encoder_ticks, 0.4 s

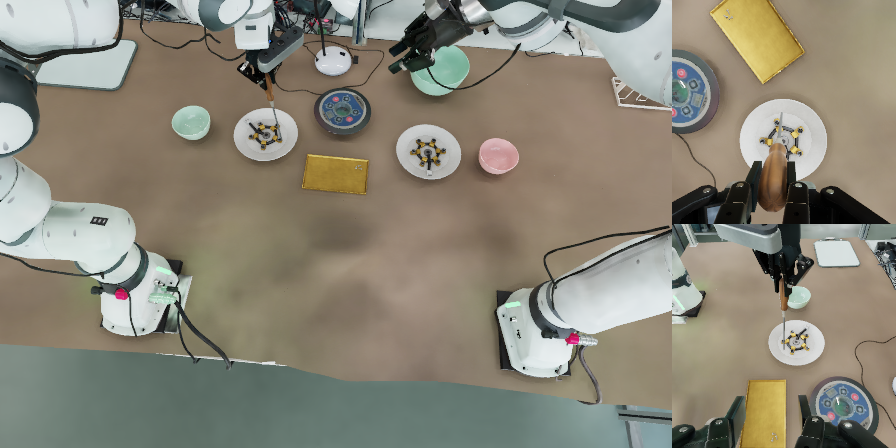R joints 34 -5 -1 -118 50 128 -84, 452 -86 419, -2 71 -71, 100 2 0, 49. L joints 3 0 -38 -116 1 116 91, 458 217 314, 2 2 -100, -80 60 0, 24. Camera -230 -12 1044, 40 3 -92, 9 -100 1
2432,1990,2034,703,2615,3506,1088,49,2080,2043,1614,726,2063,3366,3088,24

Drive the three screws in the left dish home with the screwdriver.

2432,1990,2034,703,2615,3506,1088,48,2079,2063,1613,766,2074,3310,2392,0
